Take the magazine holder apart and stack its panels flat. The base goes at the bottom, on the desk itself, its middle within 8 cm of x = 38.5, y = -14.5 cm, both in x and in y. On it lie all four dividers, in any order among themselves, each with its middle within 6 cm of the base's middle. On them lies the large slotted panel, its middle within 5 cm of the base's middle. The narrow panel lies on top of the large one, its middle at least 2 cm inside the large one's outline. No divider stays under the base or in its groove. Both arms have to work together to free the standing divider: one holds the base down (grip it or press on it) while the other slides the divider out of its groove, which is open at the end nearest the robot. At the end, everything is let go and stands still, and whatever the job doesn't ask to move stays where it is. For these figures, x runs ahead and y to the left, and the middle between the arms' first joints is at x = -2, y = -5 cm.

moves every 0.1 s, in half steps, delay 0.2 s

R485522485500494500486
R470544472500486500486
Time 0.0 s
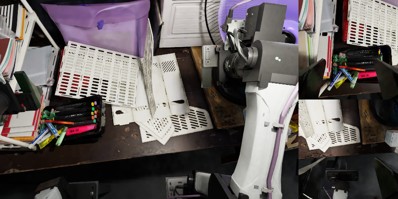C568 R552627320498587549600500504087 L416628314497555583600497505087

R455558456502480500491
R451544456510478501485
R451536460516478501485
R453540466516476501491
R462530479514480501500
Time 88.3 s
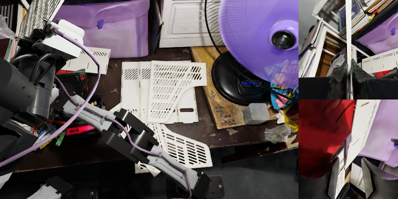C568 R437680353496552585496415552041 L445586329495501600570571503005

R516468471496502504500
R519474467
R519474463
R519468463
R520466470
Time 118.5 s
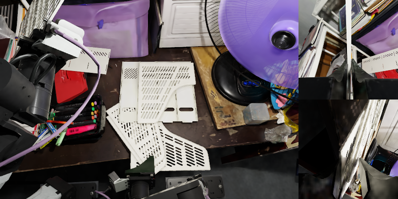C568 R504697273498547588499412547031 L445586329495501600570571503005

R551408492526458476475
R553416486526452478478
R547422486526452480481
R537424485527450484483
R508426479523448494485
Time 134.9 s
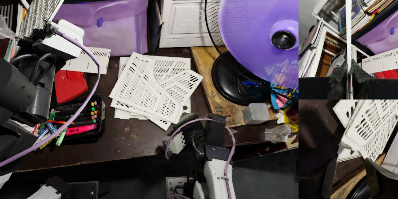C568 R537694310452568555473429565054 L445586329495501600570571503005

hold
hold
hold
hold
hold
hold
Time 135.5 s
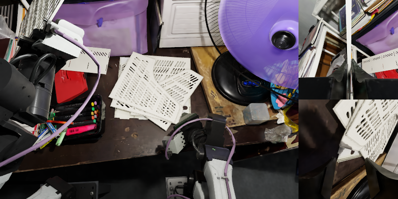C568 R537694310452568555474429566054 L445586329495501600570571503005

R510472497498514502500
R521444490492528505500
R531422484487542507500
R541414483483550507500
R550436474481556511500
R555458464481558513500
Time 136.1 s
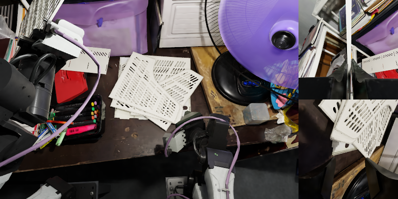C568 R538685309456566561485427567054 L445586329495501600570571503005

R561472461485560513500
R567472465491560511500
R569470467495560512500
R569466469497560510500
R560468473499554508500 L520522502497502510496
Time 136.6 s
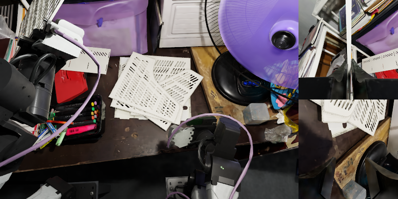C568 R547676304471565570515431571054 L445586329495501600570571503005

R552468478500546506500 L542546501497502518496
R550468480502542506500 L558566503494504526496
R541470485502532502500 L544550502496500522496
R541468485502532500500 L532538501500496522496
R539468485502532500500 L534536501504494522496
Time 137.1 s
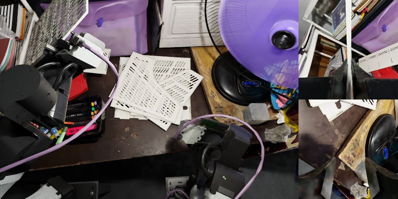C568 R555674299487564575540434563054 L453595329500506600565576496005

R547464484504536500500 L546556504500496526496
R541466487504530498500 L540548505498496524496
R543466485504532498500 L540546507500496524496
R543468485504532500500 L540548503500496524496
R550464482504538500500 L552560502500498528496
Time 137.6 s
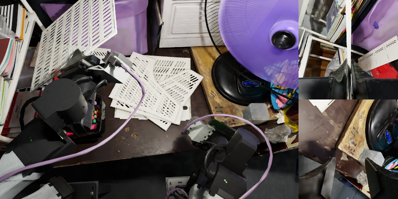C568 R560672297497564577553436555054 L462604329501507600554584493005

R541466485504530498500 L540550503498496524496
R539466485504530498500 L540552505498496526496
R543468483502532498500 L542552503500496526496
R550466482502536500500 L552562500498496530496
R543466485502530498500 L542556501498496526496
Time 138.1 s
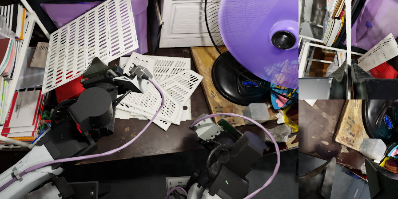C568 R566670294507563578565438544054 L471614329502509600543590491005

R543470485502532500500 L542554501498496526496
R545474484500534500500 L544550500498498526496
R552472482500538502500 L556558500498498528496
R547472486500532500500 L544552500496500526496
R549470486502532498500 L546552500496500524496
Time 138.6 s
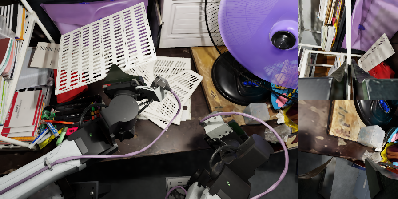C568 R571668292518562576574440531054 L482624329503511599530595489005

R551470486502534498500 L548550500496500522496
R557466485502538498500 L562556501494502522496
R553464490502532496500 L552546500494502520496
R555464488504532494500 L554534502497502518496
R559462489504534494500 L558522503499502516496
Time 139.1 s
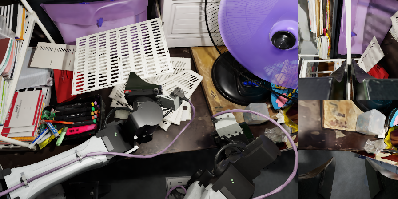C568 R576668289527564572582446518054 L494636330506516599517597483005

R565460487504538494500 L572528504499504518496
R557460492505532492500 L556528500499502516496
R559460491505534492500 L554534500499502518496
R561460487505536492500 L558534503498502520496
R568458483504540494500 L572536504496504520496
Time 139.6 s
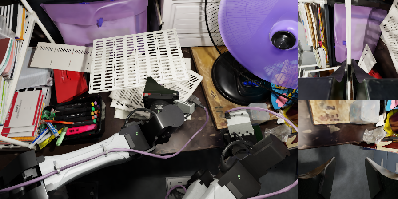C568 R582667287535566567586450504054 L506644330510520597509597479005

R559460487505534492500 L558530501497502518496
R559458487505534492500 L548544498499500518496
R561458487505536492500 L540558497499500518496
R565456485505538492500 L542572499499498518496
R561460487503532492500 L534562499499498514496
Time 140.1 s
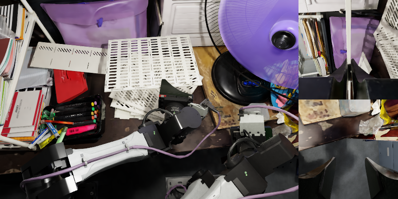C568 R587666284543567561588454488054 L518650331513522597503597477005

R564460483503536492500 L520530500501496510496
R568458481503540492500 L508502499504496504496
R568456481503542492500 L504490500506494502496
R557458487503532490500 L502494500504494504496
R553460486503530490500 L500498498504494504496
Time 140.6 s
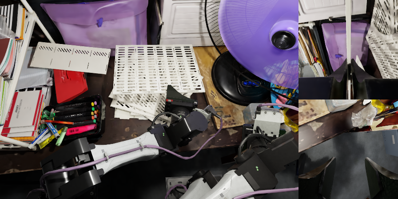C568 R594664282550569553587459472054 L522660331513525596497597475005

R551462486503528488500 L500498498504494506496
R551462486503528490500 L498504498502496506496
R551462488501526490500 L498506498502498506496
R551460488501526488500 L498506500500498506496
R551460488501524488500 L498504500
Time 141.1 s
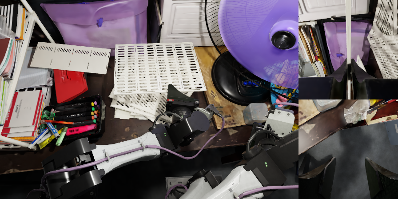C568 R598663281554571546584462461054 L523658331512524596498597476005

R547462488501522488500
R541464489501518486500
R537464491499514486500
R533466493499512486500
R533466493499510486500
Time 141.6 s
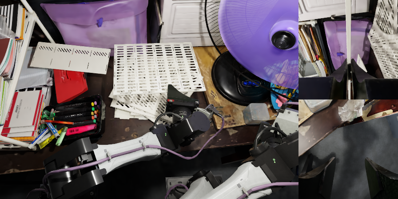C568 R601663280555572542581464454054 L523659331510523597497597477005

R533466495499510486500
R533466495499508486500
R528470496499508486500
R518482495499504490500
R508492497
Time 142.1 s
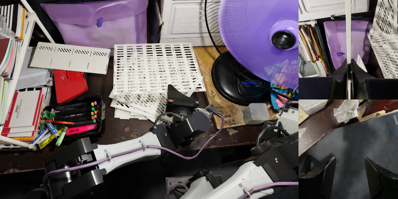C568 R603661279559570540579462452054 L523659331510524597496597477005

hold
hold
hold
hold
L499528492500504498496
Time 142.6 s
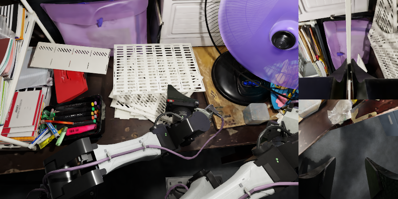C568 R605659279562568538576459450054 L522659331510524597496597476005

L497556486500508498496
L494582479500512500496
L494600477500514500496
L499590482500512498496
L503574488503510492496
L504554494503508490496
L502548498503506488496
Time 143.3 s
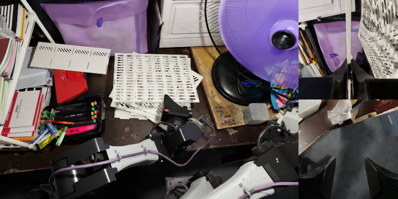C568 R605659279562568538576459450054 L520673327513526596491596475005

L498548498503506490496
L496552498501506492496
L494550498490506497514
L496542498478504498510
L498540498468504499521
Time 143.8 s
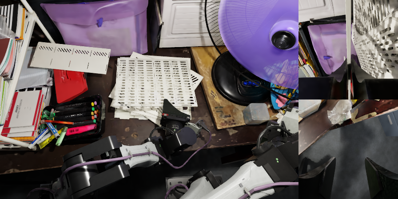C568 R605659279562568538576459451054 L520682326515524596493597477005

L500540496462504501511
L498536498458502501521
L490534497456500500514
L483526485462498499511
L478518472472498498500
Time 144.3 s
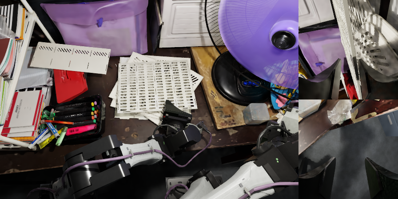C568 R605659279562568538576458451054 L522689326515540590488592462036

L477508458480498494500
L482498452489498493500
L480492444491500491500
L479494440493500493500
L472476446494498494500
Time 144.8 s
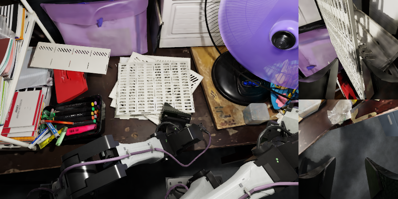C568 R605659279562568538576458451054 L521693323513551585486586451042

L470454451496494494500
L463438459496492496500
L459432465498492498500
L443440491500478504500
L430448517503462510500
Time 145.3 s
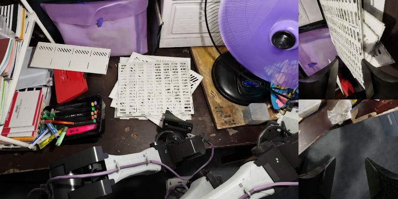C568 R605659279562568538576458451054 L521686312518552584487586450042

L421454540505452514508
L410460553507444517508
L395480560506440523508
L391494558504440528500
L392494552502442530506
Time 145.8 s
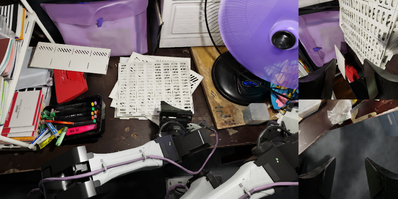C568 R605659279562568538576458451054 L515672318500548588497587452050

L394486548504444528505
L390486545504448528506
L384492543504452528500
L402502526502464526500
L404510522500476520500
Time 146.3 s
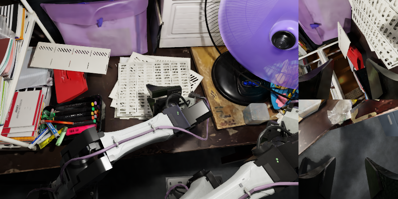C568 R605659279562568538576458451054 L502668331468544584504589455059

L406514525499486516500
L408518527499492512500
L405506535502494506500
L412492541506498498500
L420488542506500494500
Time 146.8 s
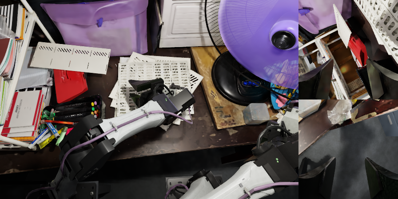C568 R605659279562568538576458451054 L485673337452541578499588453060

L422498542504502494500
L429506540502502494500
L435512535502504494500
L450508528502504494500
L458506521503506492500
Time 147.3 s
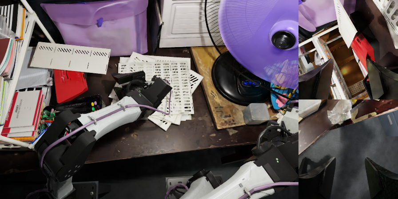C568 R605659279562568538576458451054 L470674344450539577499589454060

L467504513503506492500
L467504507503504492500
L471504506503502492500
L474504504503502492500
L474504502501502492500
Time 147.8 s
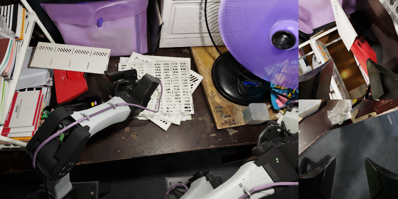C568 R605659279562568538576458451054 L462677349451539578498589455060

L472504500501502492500
L472504500501502492500
L474502498503502492500
L480500496503502492500
L486498497503502492500
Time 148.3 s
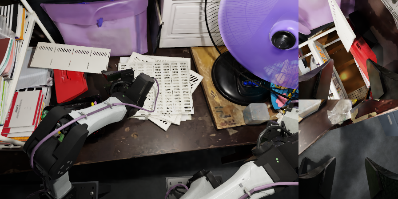C568 R605659279562568538576458451054 L459678350451539578498589454060

L488496495503500492500
L488496495501500492500
L486496495500500494500
L488496495500500494500
L492500495
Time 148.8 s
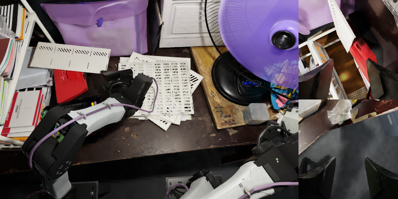C568 R605659279562568538576458451054 L458678350452539578499589455060

L498504498
L500504500
hold
hold
hold
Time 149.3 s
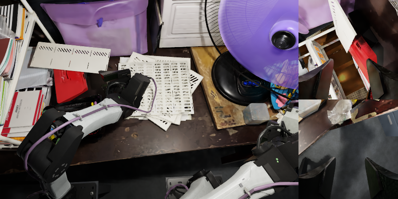C568 R605659279562568538576458451054 L457678349453540579500589455060

L493510513506500500495
L486520527510500503495
L483526539512502505491
L484534545511502509494
L488542545507504511490
L488544545503504510494
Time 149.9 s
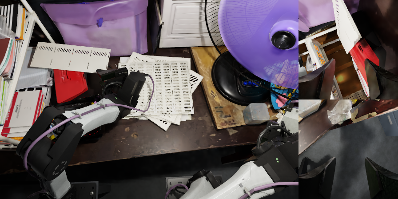C568 R605659279562568538576459451054 L454678353452536580503592461051

L486536545499504508491
L486532545500504506494
L488532547498506504490
L492530552498506504494
L501520542498506502488
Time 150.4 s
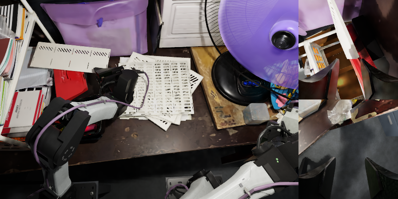C568 R605659279562568538576459451054 L449683359451532581500593463037

L509510533500506502489
L514506521500506502488
L515506517498504502488
L513504515498504502489
L513500515498504504491
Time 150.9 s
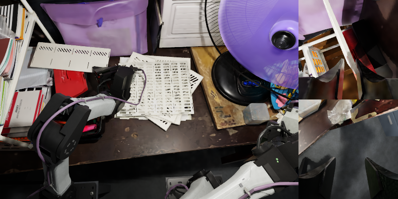C568 R605659279562568538576459451054 L447685363452532582500593463018

L511486513498504504494
L511472511498502502494
L511458511498502502494
L509446507496502502504
L516442505498502506504
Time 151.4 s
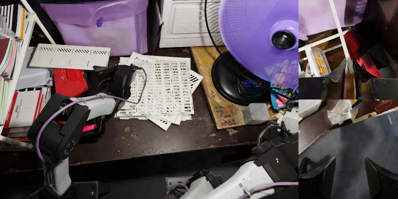C568 R605659279562568538576459451054 L448683364452531582499593464009

L520444504499502510504
L542440499505504510500
L559428495511504511500
L580432482509506507500
L588440473508508503500
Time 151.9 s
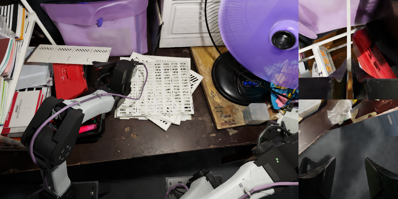C568 R605659279562568538576459451054 L449675365453530583499594465005

L587452465506506498500
L558464473
L557470470504500496500
L561472469502500496500
L573470462502502494500
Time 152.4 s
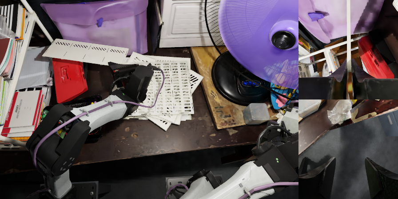C568 R605659279562568538576459451054 L467669360462528588495595468005

L561470469504500494500
L563472467504502494500
L561474465504500496500
L571472462504502496500
L559474469
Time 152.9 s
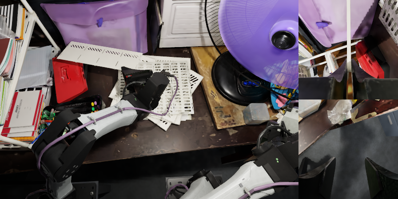C568 R605659279562568538576459451054 L480669355468530590497595468005

L563482465502502498500
L563492465500500498500
L573494462500502498500
L555500470
L559520469500500506500
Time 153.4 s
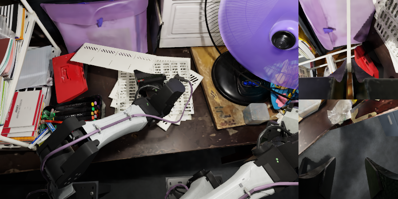C568 R605659279562568538576459451054 L492665349475530592501595469005

L559532469497500508500
L563532471499500508500
L571534466502502506500
L569532465502500506500
L561532471504498506500
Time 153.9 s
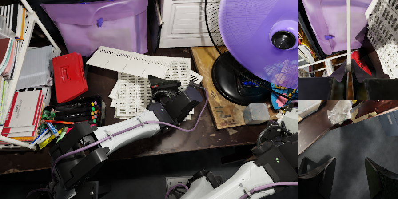C568 R605659279562568538576459451054 L507665343483531594505595470005

L538528481501496508500
L526526482503496510500
L523524484503496510500
L527522484503496510500
L529522484503496508500
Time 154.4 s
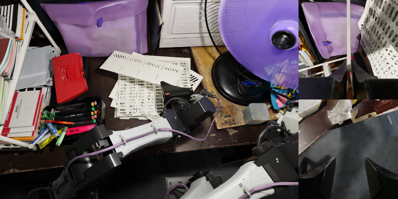C568 R605659279562568538576458451054 L517668339487531594506595470005

L525520484503496508500
L519520485503496510500
L517520487503496512500
L517520487503496512500
L519520487503496510500
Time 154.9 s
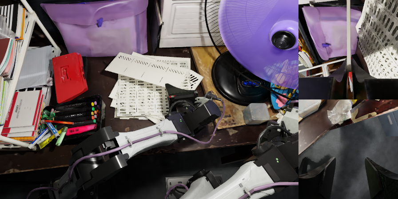C568 R605659279562568538576458451054 L521670337489531595507595470005

L513518489503496510500
L509518491503494512500
L503516492503494512500
L503516492503494512500
L501516492503494512500
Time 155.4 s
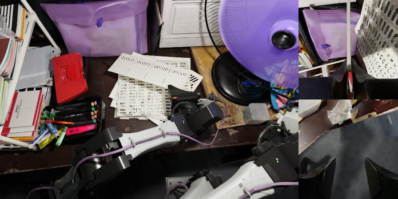C568 R605659279562568538576458451054 L524671337489530595507595470005

L501516492503494512500
L501514492501496510500
L500508494501496508500
hold
L500496500
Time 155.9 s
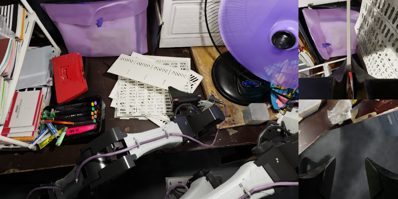C568 R605659279562568538576458451054 L524673336486529595503596471005

L498498502
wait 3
L500514496
L501526492
L499538490
L499548486
